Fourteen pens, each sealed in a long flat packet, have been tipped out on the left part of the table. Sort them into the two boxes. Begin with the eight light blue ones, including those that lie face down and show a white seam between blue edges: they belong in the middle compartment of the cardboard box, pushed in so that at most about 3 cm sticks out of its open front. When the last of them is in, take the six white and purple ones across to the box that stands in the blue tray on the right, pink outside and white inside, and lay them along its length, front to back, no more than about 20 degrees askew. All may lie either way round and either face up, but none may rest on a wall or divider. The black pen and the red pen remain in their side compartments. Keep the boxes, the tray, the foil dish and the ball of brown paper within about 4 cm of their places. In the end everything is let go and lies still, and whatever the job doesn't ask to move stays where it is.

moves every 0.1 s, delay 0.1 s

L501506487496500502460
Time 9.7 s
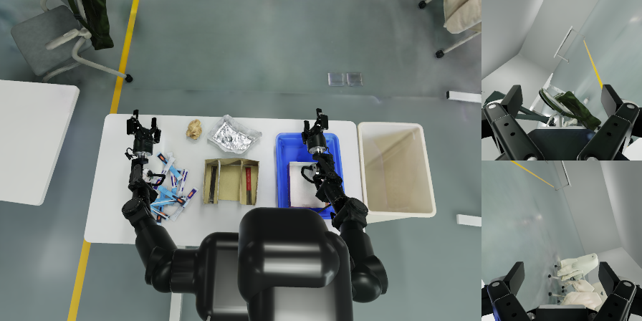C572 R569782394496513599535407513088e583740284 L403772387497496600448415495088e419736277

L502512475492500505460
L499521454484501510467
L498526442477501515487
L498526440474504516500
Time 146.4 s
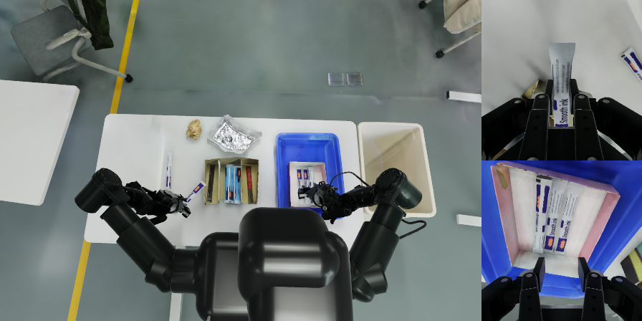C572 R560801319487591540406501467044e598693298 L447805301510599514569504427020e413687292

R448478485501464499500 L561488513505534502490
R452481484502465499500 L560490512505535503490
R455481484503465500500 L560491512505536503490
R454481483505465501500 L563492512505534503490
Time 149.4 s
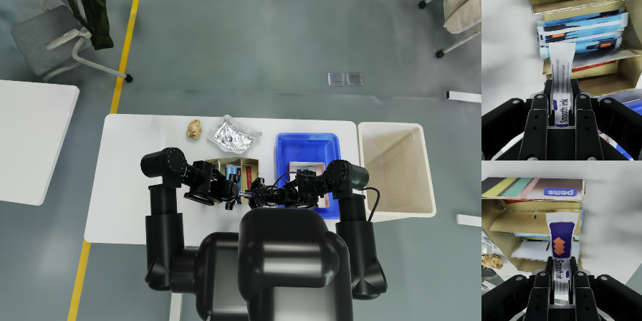C572 R503798310451585518492516402020e568695306 L491798311515597516491518402038e447685308

L500500500500500500505
hold
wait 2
L495485500
L490471500
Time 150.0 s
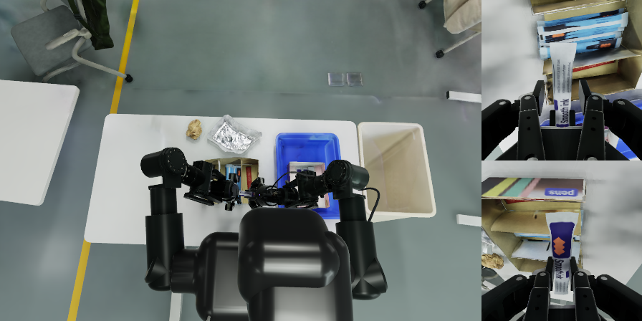C572 R503798310451585518492516402020e570695305 L490796310515598515491517402042e445683307

R515501499 L465479512499488499500
R529501498499502500490e531502499 L442495521498477498500
R544504502493514494490e536501498 L434509522496467498500
R550506505487525490490 L439515521496462497500
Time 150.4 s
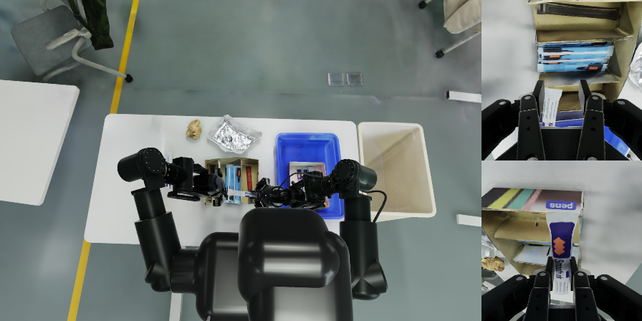C572 R514799310456588518485513402020e576695305 L473793316513598516518513403042e432679303

R544506508488528489490 L443517518496460498500
R539507510491529489490 L445517516496460498500
R534508510494530492490 L449516516497461497500
R534509510497531493490 L449516516498461498500
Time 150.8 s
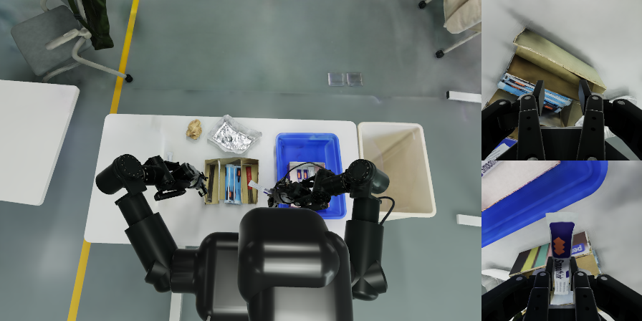C572 R530802314477596519446504416020e583696304 L452799323508598516568507427042e420684298

R533509510500532496490 L449517515498461498500
R532509510504532498490 L448519515499462498500e481520487
R535510509507532501490e508508497 L444526515499462498500e485526489
R535510507509532505490e502504499 L439534513499461498500
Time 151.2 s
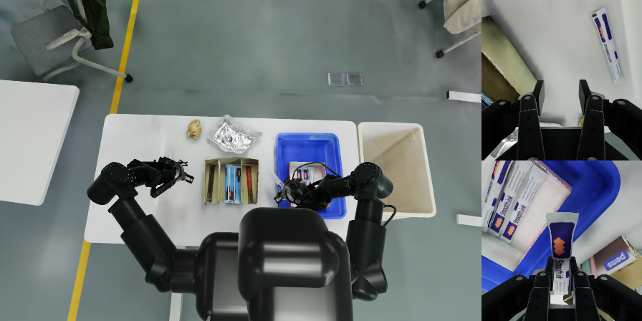C572 R543805320492594532413509451020e588700302 L433807331502598517597502474042e413692294

R538510510511529507490 L450532510499472499500
R539510511512528509490 L464528506499483499500
R539511507510523509490 L483516502499491499500
R535511505508516507490e515510492 L495506498
